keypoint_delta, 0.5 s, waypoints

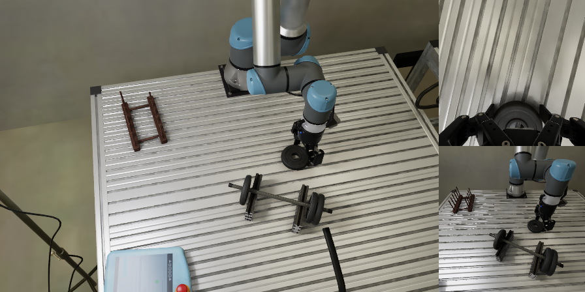R 275 1122 695, 0 100 0, 40 0 -92, 85. Camera 1126, 0 84 55, 100 0 0

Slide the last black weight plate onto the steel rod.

R373340467638481494592459502
